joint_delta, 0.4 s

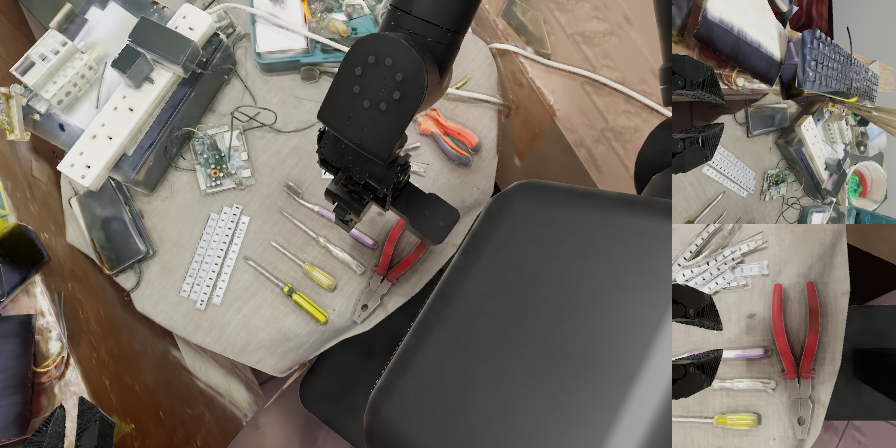R joints -118 -36 143 -139 10 7 49, 242 -126 68, -4 0 -100, 1 100 0, 22. L joints -85 121 -87 -151 88 33 1, 347 279 242, 67 -38 -64, -50 -87 0, 22. Camera 172 29 779, 12 -16 -98, -81 -59 0

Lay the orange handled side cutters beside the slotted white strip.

R379313659524602304495500 L500500500500500500500499
